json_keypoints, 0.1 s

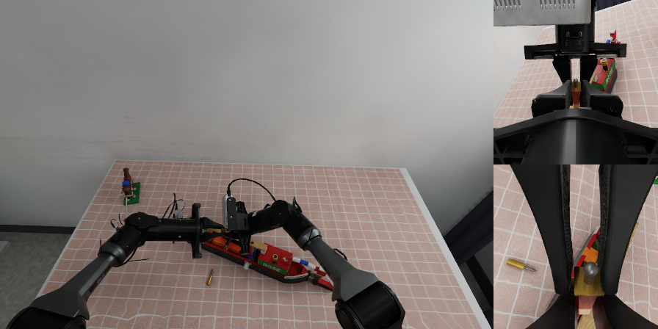R 357 40 198, 14 70 -70, 94 13 32, 9. L 343 52 232, 27 -86 -44, -93 -13 -34, 13. Camera -43 -37 890, 70 2 -71, 3 -100 0
{"right": {"points": [340.0, -43.4, 281.8, 343.0, 38.5, 193.0, 370.7, 42.4, 202.4]}, "left": {"points": [310.5, 154.6, 284.3, 327.8, 49.6, 226.4, 359.0, 53.8, 237.7]}}

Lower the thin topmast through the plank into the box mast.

{"right": {"points": [338.7, -43.5, 281.2, 346.1, 39.0, 193.7, 364.9, 41.7, 200.2]}, "left": {"points": [308.2, 155.7, 287.9, 318.6, 49.2, 228.8, 361.4, 54.5, 244.8]}}
